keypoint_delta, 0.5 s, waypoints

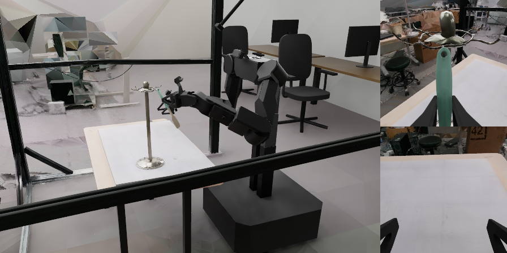R -186 661 2110, -87 36 -34, -35 4 94, 99. L -121 440 1582, -89 15 44, 45 2 89, 16. Camera 802, 0 34 94, 100 0 0

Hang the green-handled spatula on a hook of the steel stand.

R500500500500500500500500500 L484553507492420483507421512
